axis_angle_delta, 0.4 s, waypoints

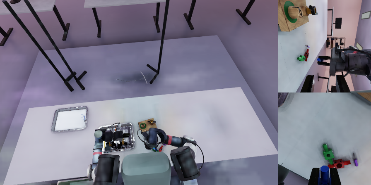R 186 -77 118, -1 -1 -100, 63 -78 0, 13. L 269 110 176, 2 -98 -18, 0 -18 98, 30. Camera -94 23 1422, 53 -3 -85, -9 -100 -2

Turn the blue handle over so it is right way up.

right position: 3.6 1.0 2.7; rotation: 0.00 -0.01 -1.00 48.3; gripper: 0.0
left position: 0.1 -5.1 0.1; rotation: -1.00 0.03 -0.04 10.4; gripper: 3.0
